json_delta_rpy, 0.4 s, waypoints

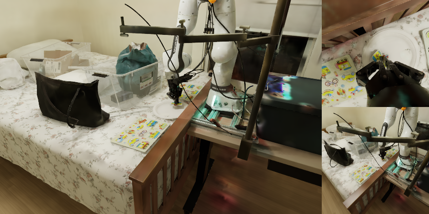R 262 50 54, -23 6 -97, 34 94 -3, 12. Camera -228 1201 718, 41 -77 -49, -88 -47 0

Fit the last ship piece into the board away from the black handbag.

{"arm": {"position": {"x": 3.1, "y": -73.7, "z": 24.5}, "rotation": {"roll": -1.0, "pitch": -1.6, "yaw": -28.0}, "grip": 0.00}}
